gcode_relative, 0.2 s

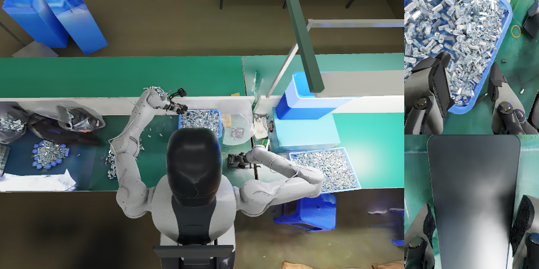R 265 -278 13, 3 38 -92, 100 -7 0, 79. L 540 60 243, -1 -74 -68, -77 -43 48, 34. Camera -45 -31 1319, 37 0 -93, -1 -100 0

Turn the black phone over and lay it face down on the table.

T1 G91 G1 X-0.1 Y-0.1 Z0.4 A0.0 B0.0 C0.0 S38.2
T2 G91 G1 X0.3 Y0.0 Z0.2 A0.0 B0.0 C0.0 S34.1
